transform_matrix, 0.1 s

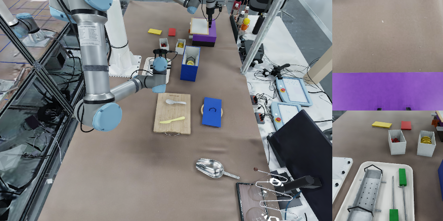R 323 -197 176, -7 70 -71, 100 9 -1, 45. L 730 488 120, 17 -1 -99, -6 -100 0, 36. Camera 419 -1121 994, -3 57 -82, 100 7 1
right matrix: -0.059 0.996 -0.067 0.323 0.708 0.089 0.701 -0.197 0.704 -0.006 -0.710 0.176; gripper: 0.045
left matrix: 0.983 -0.056 0.172 0.730 -0.055 -0.998 -0.008 0.488 0.172 -0.002 -0.985 0.120; gripper: 0.036

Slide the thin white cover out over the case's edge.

right matrix: -0.060 0.996 -0.066 0.323 0.708 0.089 0.701 -0.198 0.704 -0.005 -0.710 0.176
left matrix: 0.984 -0.055 0.170 0.724 -0.055 -0.998 -0.007 0.488 0.171 -0.002 -0.985 0.120
